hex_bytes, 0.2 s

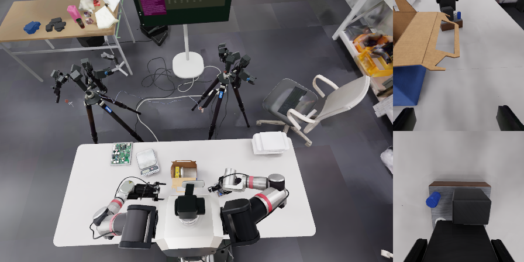R 178 1337 198, 0 100 0, -35 0 94, 64. L -247 1336 160, 88 47 1, 1 0 -100, 87. Camera 1442, -1 91 42, 100 1 0

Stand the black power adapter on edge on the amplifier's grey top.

8218628658047FC7F8BD5800800800800800800000
